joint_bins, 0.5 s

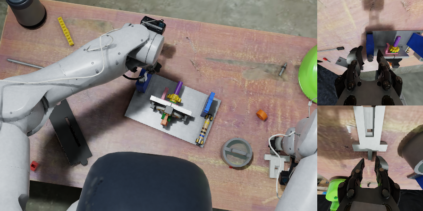R joints 19 -74 -104 -94 -110 10 -1, 303 -388 26, 1 -1 -100, -7 100 -1, 30. L joints 13 -75 -5 -66 9 36 -74, 468 67 149, 3 -1 -100, -24 -97 1, 37. Camera 181 -15 1303, 15 2 -99, 15 -99 0

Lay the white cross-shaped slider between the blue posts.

121 129 130 134 129 128 128 60 128 128 128 128 128 128 128 76
